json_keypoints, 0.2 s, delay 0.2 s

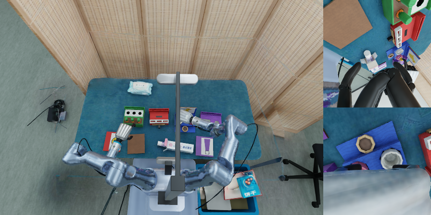R 430 -116 99, 2 -4 -100, 40 91 -3, 55, tips -11 90 124, -25 133 144, -25 80 84, -39 82 69, -57 80 62. L 307 234 170, 17 -67 -72, 87 -24 43, 61, tips 32 85 126, 57 134 144, 46 80 85, 53 84 62, 67 80 48. Camera -134 30 1366, 47 1 -88, 3 -100 0
{"right": {"points": [426.6, -111.6, 218.6, 414.4, -150.8, 99.7, 444.7, -82.0, 97.7], "thumb": [-11.0, 89.7, 124.4], "index": [-25.2, 132.9, 144.0], "middle": [-24.6, 80.2, 83.5], "ring": [-39.3, 82.2, 69.3], "little": [-56.7, 79.8, 61.6]}, "left": {"points": [286.9, 314.2, 256.6, 343.0, 224.3, 187.2, 272.0, 243.9, 152.2], "thumb": [32.3, 84.7, 126.4], "index": [56.5, 134.3, 144.0], "middle": [46.2, 79.8, 84.6], "ring": [53.2, 84.4, 62.1], "little": [66.8, 80.3, 48.2]}}

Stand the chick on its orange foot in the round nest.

{"right": {"points": [423.5, -144.8, 222.7, 424.1, -187.4, 106.2, 442.7, -127.8, 101.3], "thumb": [-9.9, 92.5, 121.2], "index": [-25.2, 128.1, 143.2]}, "left": {"points": [287.1, 314.3, 256.7, 345.6, 223.6, 188.5, 269.8, 244.6, 151.2], "thumb": [32.0, 85.2, 125.8], "index": [56.5, 134.2, 144.0]}}
